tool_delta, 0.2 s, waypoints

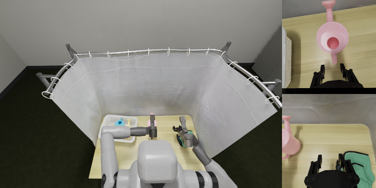R 298 1075 542, -6 67 74, 100 0 7, 45. L 70 1124 538, 3 88 48, 100 0 -7, 41. Camera 1265, -2 75 66, 100 2 0

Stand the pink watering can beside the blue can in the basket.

R500500500500500500501 L501506503500500500501
